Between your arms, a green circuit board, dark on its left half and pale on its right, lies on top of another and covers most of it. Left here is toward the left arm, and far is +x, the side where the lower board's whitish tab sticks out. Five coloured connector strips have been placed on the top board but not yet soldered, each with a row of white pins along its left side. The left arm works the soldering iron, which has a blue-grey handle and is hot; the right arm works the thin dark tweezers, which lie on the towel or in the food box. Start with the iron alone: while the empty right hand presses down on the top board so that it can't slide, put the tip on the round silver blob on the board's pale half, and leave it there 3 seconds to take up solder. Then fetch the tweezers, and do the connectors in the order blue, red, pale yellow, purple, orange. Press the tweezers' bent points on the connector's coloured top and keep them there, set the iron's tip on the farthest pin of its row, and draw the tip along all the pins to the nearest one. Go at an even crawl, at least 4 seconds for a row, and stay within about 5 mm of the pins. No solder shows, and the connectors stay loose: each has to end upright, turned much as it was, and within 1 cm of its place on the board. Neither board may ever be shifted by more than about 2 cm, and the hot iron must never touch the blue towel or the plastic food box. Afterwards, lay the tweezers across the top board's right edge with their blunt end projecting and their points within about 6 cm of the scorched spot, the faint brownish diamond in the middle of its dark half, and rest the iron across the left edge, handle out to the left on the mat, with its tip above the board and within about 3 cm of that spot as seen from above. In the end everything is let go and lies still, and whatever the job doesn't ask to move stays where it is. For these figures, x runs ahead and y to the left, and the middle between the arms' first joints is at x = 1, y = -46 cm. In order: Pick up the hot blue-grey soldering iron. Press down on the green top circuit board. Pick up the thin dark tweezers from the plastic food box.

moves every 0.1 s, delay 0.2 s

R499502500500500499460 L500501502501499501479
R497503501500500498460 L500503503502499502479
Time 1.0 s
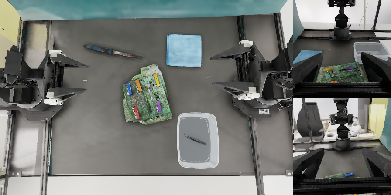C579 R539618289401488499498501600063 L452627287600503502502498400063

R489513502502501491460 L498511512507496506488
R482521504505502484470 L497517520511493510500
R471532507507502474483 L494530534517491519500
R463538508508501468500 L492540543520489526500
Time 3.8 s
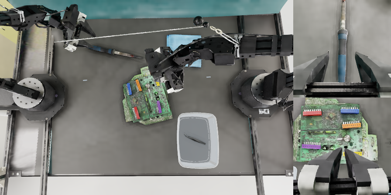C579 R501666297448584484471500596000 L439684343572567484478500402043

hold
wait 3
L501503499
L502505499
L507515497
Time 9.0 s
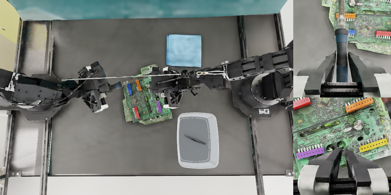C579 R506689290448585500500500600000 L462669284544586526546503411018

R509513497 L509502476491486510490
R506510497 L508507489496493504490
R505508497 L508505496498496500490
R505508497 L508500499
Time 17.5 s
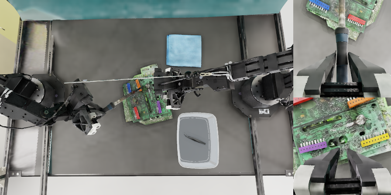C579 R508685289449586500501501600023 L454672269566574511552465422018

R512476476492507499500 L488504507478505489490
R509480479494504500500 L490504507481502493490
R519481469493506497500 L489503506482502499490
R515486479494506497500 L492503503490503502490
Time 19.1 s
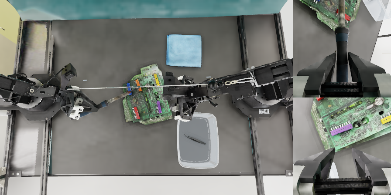C579 R516676276452588494512513599025 L448673272578561484540433437018

R499498500
R499498499
R499498500
hold
R500500497 L501499500
R503501496500501499500 L500499501501500499490
R512502484497503495500 L500497501505499497490
R521505472496504490500 L500495502508499496490
R533508455495508484500 L498494501512499499490
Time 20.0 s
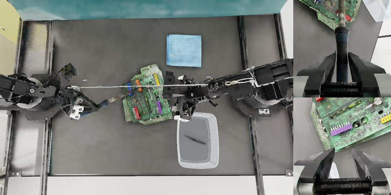C579 R517676276454589495516514598025 L449673273578561487540434437018

R541509444496510481500 L497494502514497502490
R547511438501510480500 L495493502514494511490
R550515439505510479500 L494491499513494517490
R542513449507508483500 L492492498510493526490
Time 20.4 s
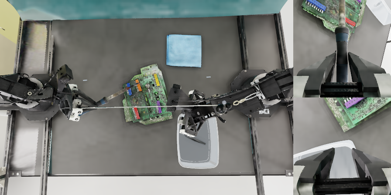C579 R530678258472596494533516593025 L447671274577564500543449426018

R534511461508505487500 L491493496507492530490
R521509478507503491500 L491493495504491531490
R512507489505501495500 L491492494504492530490
R506506496503500497500 L494491495504494523490
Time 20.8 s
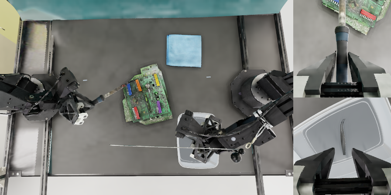C579 R542680242488599502543503590025 L443670275549586515562478425018

R504505500 L497491498505494518490
R502504501 L500492499503496510490
R502504501 L502494499502498505490
R502504501 L504495499
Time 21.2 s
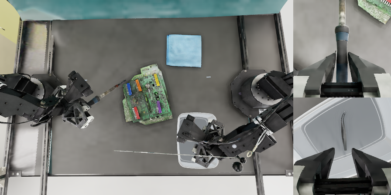C579 R543681242489599503544502590025 L441669274526594522569498428018

R502503501 L504495499
R502503500 L504495499
L505495499
L503497499
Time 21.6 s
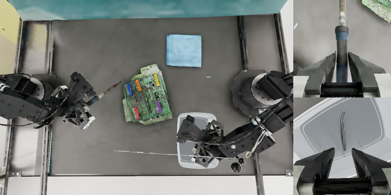C579 R543681242490599505544500590025 L440669274522595523569502428018

L502498500
L501499500
L502498500
L501499500
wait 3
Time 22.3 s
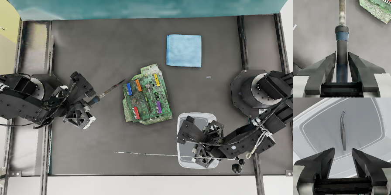C579 R543682241490599505543500590025 L441668273523595523570501428018

R500504501
R501508501499500498500
R503519501498501496500
R503527502497502494500
R502533503497502495500
R501535504498502497500
R500531502
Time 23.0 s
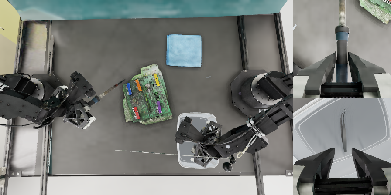C579 R544690241495600502544500590025 L441668273523595523570501428018

R500527503
R500519503
R501514503
R500508503
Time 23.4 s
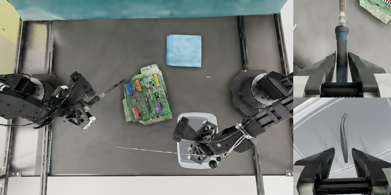C579 R544699241496600501544501590025 L441668273523595523570501428018

R501506503
R500503504
R500502504
R501502504
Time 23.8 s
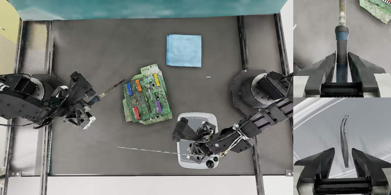C579 R544701241496600501544501590025 L441668273523595523570501428018

R500501504
R500501504
R500501503
R500501503
R500501503
R500501503
R500501503
R500501503
R500501503
R500501503
R500501503
R500501503
R500501503
R500502503
R500503503
R500504503
R500504503501500499474
R500504503501500499474
R500501502500500500486
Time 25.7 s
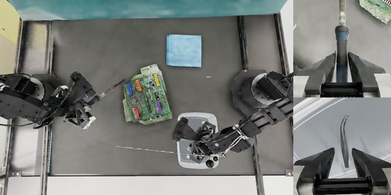C579 R544701241496600501545501589014 L441668274523595523570501428018

R501501502501500499490
R501501502501500499490
R501501501500500500490
R501490502
R501478501
R500460501
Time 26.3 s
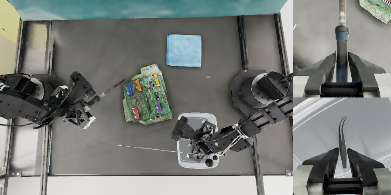C579 R544701241496600501545501589010 L441668274523595523570501428018

R497447498
R494439495
R494438495
R489449494
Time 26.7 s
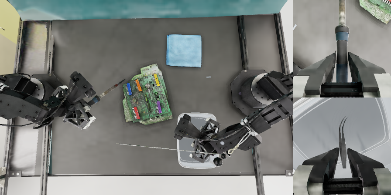C579 R545690243498600503545498589010 L441668274523595523570501428018

R483459494499499501490
R467473490498498501490
R453482487498498501490
R437493483498497501490
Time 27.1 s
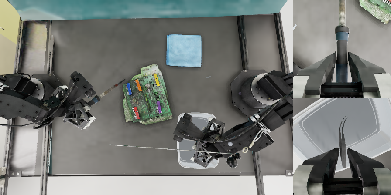C579 R541674242498600503544498590010 L441668274523595523570501428018

R426497481499495500490
R422507480499493500490
R422515481499493499490
R426522482498493500490
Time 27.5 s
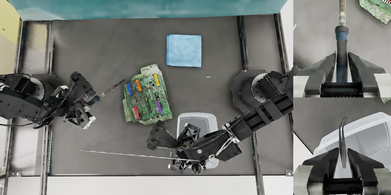C579 R518676236500600503538497592010 L441668274523595523570501428018

R430525482498493501490
R442524485497494502490
R453521487497495503490
R469519491497497503490
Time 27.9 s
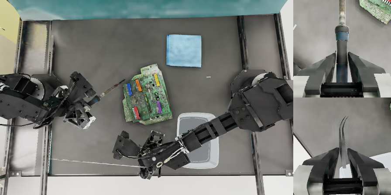C579 R495688231503600502530497595010 L441668274523595523570501428018

R481520492498498503490
R489515493498499503490
R492510494498499504490
R493503495498499504490
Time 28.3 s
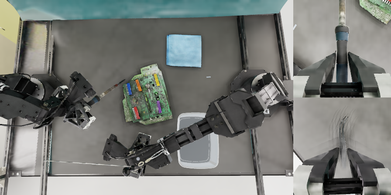C579 R488698230503600502528497596010 L441668274523595523570501428018

R495501496499499503490
R497498497
R498498497
R498498498
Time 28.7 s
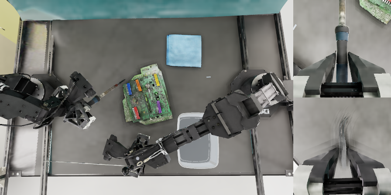C579 R487702229501600501527499596010 L441668274523595523570501428018

R498498498
R498497498
R498497498
R498497497
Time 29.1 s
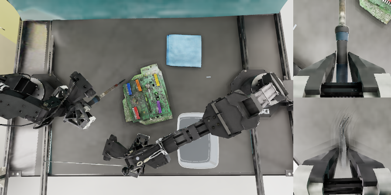C579 R486702229500600501527500596010 L441668274523595523570501428018

R499497498
R499497498
R499497498
R499497498
R499497498
R499498498
R499497498
R499498499
R499497498
R499498499
R499498499
R499497499
R499497499
R499498499
R499497499
R499498499
R499498499
R499498499499500500515
R500499499499500500515
R500498499499500500512
hold
R499498500499501506500
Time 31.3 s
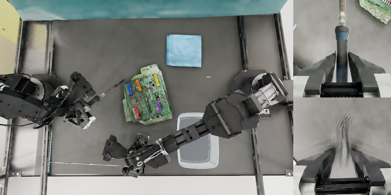C579 R486702229500600500527500596023 L441668274523595523570501428018

R498497501499502513500
R498496502498503523500
R498495503497504531500
R498494504496504534500
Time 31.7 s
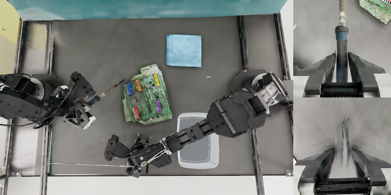C579 R486702229490599499528504596024 L441668274523595523570501428018

R499494504496503533500
R499494503498501528500
R500494502499499523500
R501496502500497516500
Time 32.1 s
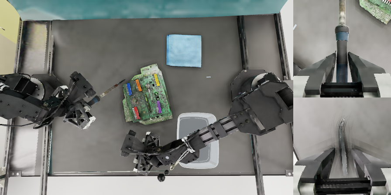C579 R485701230449586497532522592024 L441668274523595523570501428018

R502496500501496512500
R501500500501497507500
R502502499501497504500
R503505500
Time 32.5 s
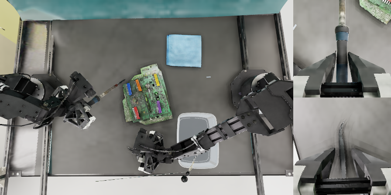C579 R484700230436576496527529592024 L441668274523595523570501428018

R503506500
R503505500
R503505500
R503505501
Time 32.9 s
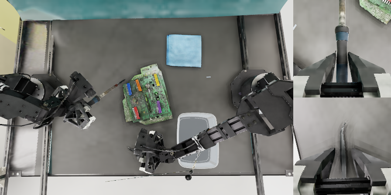C579 R484700230434575494525529592024 L441668274523595523570501428018

R504506500
R503505501
R503505500
R503505500
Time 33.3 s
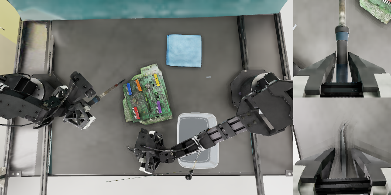C579 R484700230434575494525529592024 L441668274523595523570501428018

R503505501
R503505500
R502504500
R502504500
R502504500
R502504500
R502504500
R502504500
R502504501
R502504500
R502504500
R502504500
R502504500501500499476
R502503500501500499476
R502503499500500499489
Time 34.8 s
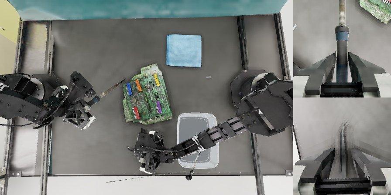C579 R484701230434575495525528592011 L441668274523595523570501428018

R501502499500500499495
R501502498500500499495
R501502499500500499495
R500495498499500501495
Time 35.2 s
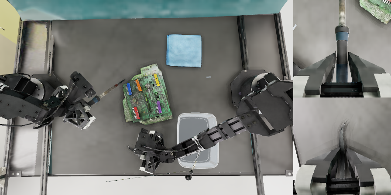C579 R484701230434575495526528592005 L441668274523595523570501428018

R498488497498500502495
R498474499499500503495
R499460501499499504495
R497458513503500503495
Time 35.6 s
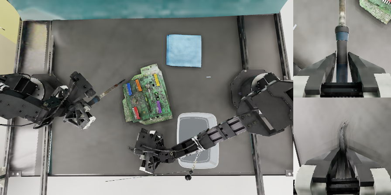C579 R485701230435576495526528592005 L441668274523595523570501428018

R495461524507501502495
R493468545513502496495
R490469562517503492495
R488467576515503486495
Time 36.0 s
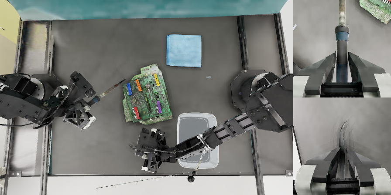C579 R487694236438578502523516596005 L441668274523595523570501428018

R487464580513502483495
R487463581506500481495
R488462579500498480495
R488463575493496482495 L499501501500500499490
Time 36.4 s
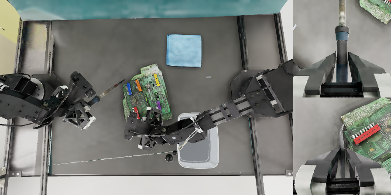C579 R486690263459589520520488597005 L441668274523595523570501428018

R489464570488494485495 L499501500
R489468556487494492495 L497503501500502501490
R490476543488495495495 L496506502500504503490
R492485525491497499495 L495508504500507506490
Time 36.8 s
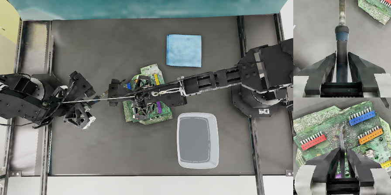C579 R485682288481598509507492599005 L442668273524594523569499428018

R493492513495499502495 L494510506500509507490
R494498505498500504495 L495510507501509507490
R495501504499500504495 L495511506501508507490
R498503504499501503495 L495510504501506506490
